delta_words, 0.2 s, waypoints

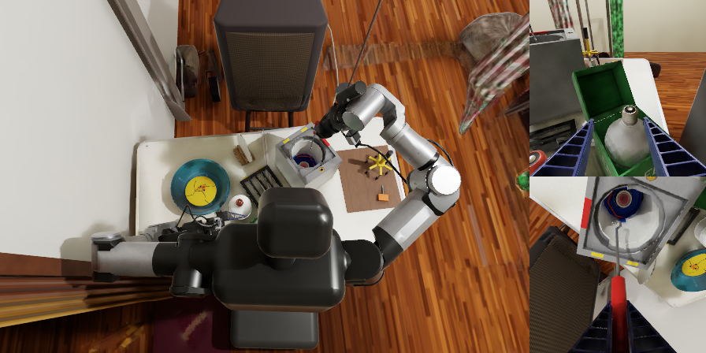R 173 990 499, -25 94 21, -59 2 -81, 16. L -81 1195 201, 97 14 21, 21 2 -98, 55. Camera 1403, -1 95 31, 100 1 0

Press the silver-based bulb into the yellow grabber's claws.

R left 2 up 19 tipaway 0 close 16 L right 7 down 16 near 4 tipnear 1 cw 1 tipleft 2 close 1
